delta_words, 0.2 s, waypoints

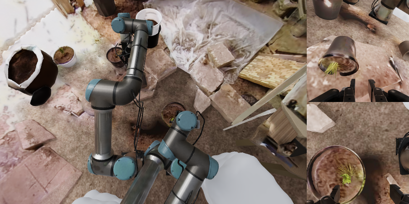R 131 860 122, 2 100 8, -8 8 -99, 87. L -166 931 544, 2 75 -67, -88 -30 -37, 26. Camera 1095, 0 96 29, 100 0 0

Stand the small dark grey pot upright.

R right 0 open 1 L right 3 down 17 near 13 tipaway 0 open 1
